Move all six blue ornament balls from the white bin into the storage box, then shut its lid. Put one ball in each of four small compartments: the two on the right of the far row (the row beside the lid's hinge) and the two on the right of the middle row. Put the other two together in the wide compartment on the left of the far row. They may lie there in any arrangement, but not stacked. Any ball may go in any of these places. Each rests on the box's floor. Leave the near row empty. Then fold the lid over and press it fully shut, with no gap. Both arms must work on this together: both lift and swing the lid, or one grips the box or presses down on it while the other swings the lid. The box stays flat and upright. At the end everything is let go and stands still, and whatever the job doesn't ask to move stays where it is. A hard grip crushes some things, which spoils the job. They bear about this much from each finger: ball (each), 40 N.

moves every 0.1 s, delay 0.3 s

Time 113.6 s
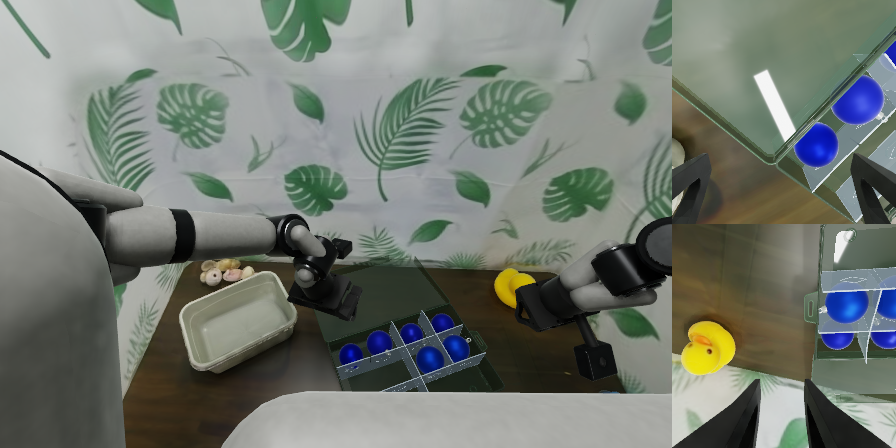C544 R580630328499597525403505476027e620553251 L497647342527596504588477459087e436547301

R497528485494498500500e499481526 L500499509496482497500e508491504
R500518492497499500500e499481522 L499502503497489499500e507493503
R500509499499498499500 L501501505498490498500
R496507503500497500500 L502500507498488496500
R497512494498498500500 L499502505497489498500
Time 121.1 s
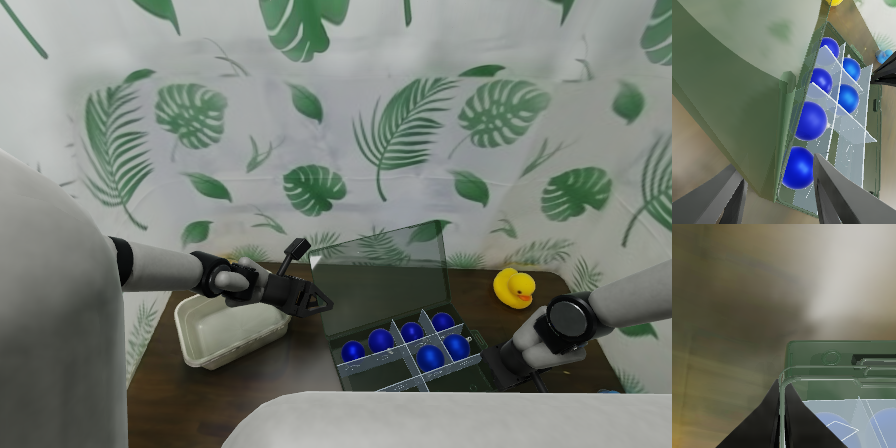C544 R575666317498600508405500469002e604537293 L493646346583555509548439436037e429545295

L502475500519511501500
L503477499519511501500
L503477500519510501500e493489493
L504479498519510500508
L505480497519510500508
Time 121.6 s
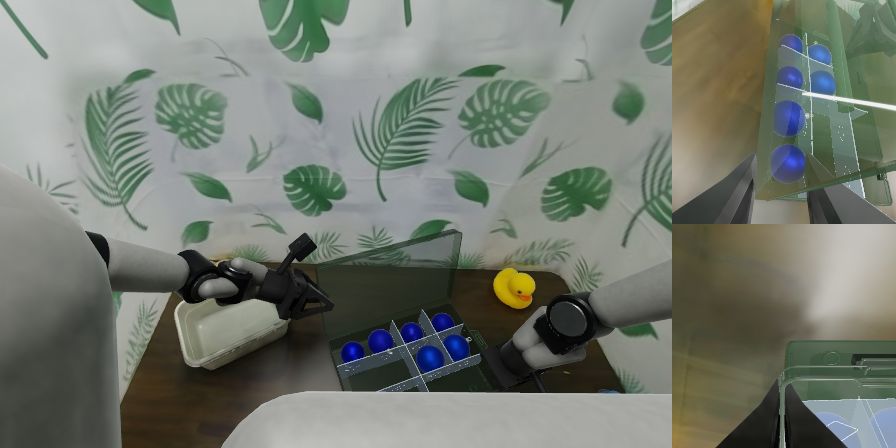C544 R575666317498600508405500469002e604537293 L495637341585553505530460413030e426540292

L505483497519509500505
L507483495519509500500
L508485495520509500506
L509485494520509499506
L509487493519509499500
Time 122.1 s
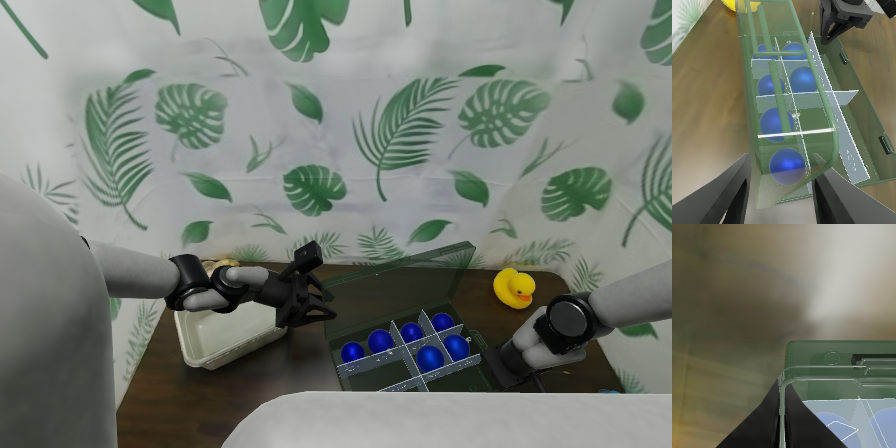C544 R575666317498600508405500469002e604537293 L497631334585553503511487401037e424536290

L510487491519509499500
L511489490519509499510
L513489489519509499510
L513491490517508499506
L514491491515508498500
